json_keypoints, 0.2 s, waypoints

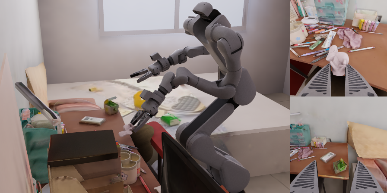R 341 -252 212, 93 1 -36, 0 -100 -2, 119. L 480 126 61, 72 17 -67, 23 -97 0, 43. Camera 988 1681 835, -33 -88 -34, -94 35 0
{"right": {"points": [228.7, -253.0, 255.3, 340.8, -182.5, 214.0, 340.7, -321.7, 210.8]}, "left": {"points": [393.1, 105.5, 141.3, 486.9, 95.6, 60.7, 472.4, 156.9, 60.9]}}

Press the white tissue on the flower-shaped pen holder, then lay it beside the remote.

{"left": {"points": [394.0, 103.5, 149.4, 487.5, 94.7, 69.0, 473.9, 152.6, 68.8]}}
